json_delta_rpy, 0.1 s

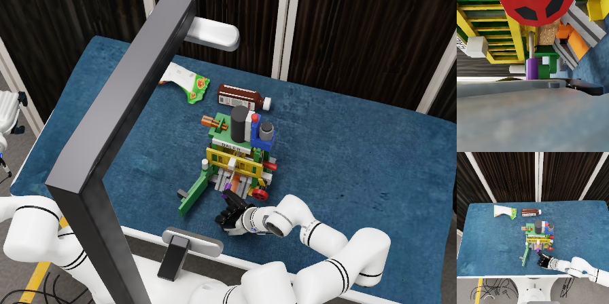R 359 -17 71, 72 69 0, 0 1 -100, 15, tips -13 82 137, -25 115 136, -27 81 80, -45 84 77, -63 89 72. L 314 493 270, 45 -10 -89, 88 20 43, 48, tips 12 70 142, 25 134 141, 30 85 81, 49 88 78, 67 93 74. Camera -295 -242 1502, 47 16 -87, 31 -95 0

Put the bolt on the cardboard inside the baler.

{"right": {"position": {"x": 0.5, "y": 0.0, "z": 0.0}, "grip": 0.00}, "left": {"grip": 0.52}}
